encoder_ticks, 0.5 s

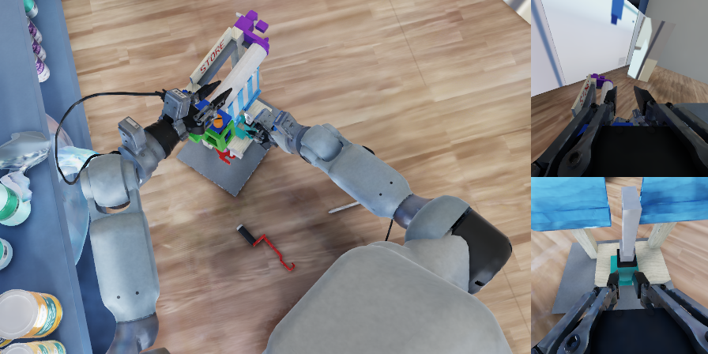R joints -68 70 27 77 11 -24 -12, 510 -307 83, 71 11 -70, 15 -99 0, 22. L joints 26 -82 6 -79 -23 31 54, 499 -228 475, 3 -97 -22, -98 -8 21, 30. Camera 116 44 1433, 19 -20 -96, -72 -69 0
1275,2850,2361,2928,2175,1776,1912,22,2349,1119,2117,1150,1786,2401,2659,30

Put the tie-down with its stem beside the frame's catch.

1287,2839,2340,2920,2196,1775,1927,0,2349,1119,2117,1150,1786,2401,2659,30
